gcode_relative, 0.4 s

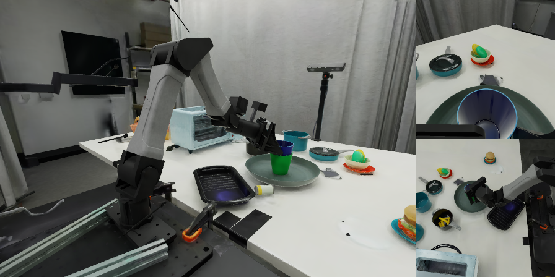R 497 -64 94, 67 -67 -31, -70 -71 2, 74. Camera -155 -383 327, 68 69 -26, 70 -71 -3

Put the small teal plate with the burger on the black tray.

G91 G1 X-28.5 Y15.4 Z45.2 A4.6 B-2.5 C0.0 S74.0
